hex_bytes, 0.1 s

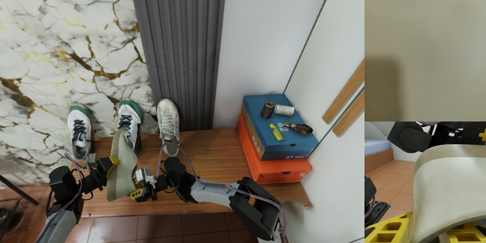R -196 652 280, -96 4 -29, -29 -6 95, 22. L -259 635 368, 76 11 64, 15 -99 -1, 85. Camera 872, -1 72 69, 100 2 0

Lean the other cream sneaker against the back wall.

84780B8017FA8217B7FFF7FD7E58048117FA7E97AD
